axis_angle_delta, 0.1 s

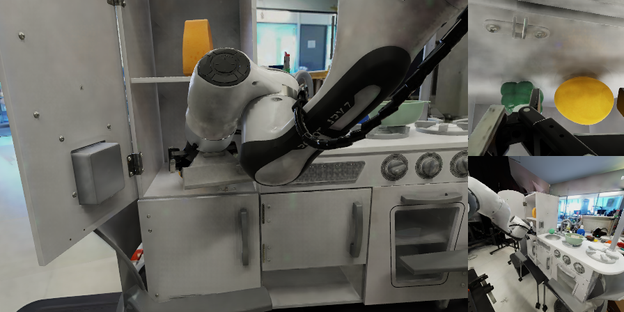R 890 269 32, 77 -2 -63, 2 100 0, 75. Camera 207 406 231, 92 -30 -24, -32 -95 -4

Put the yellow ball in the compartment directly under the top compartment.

position: -1.1 0.0 1.2; rotation: -0.49 -0.87 0.05 0.1
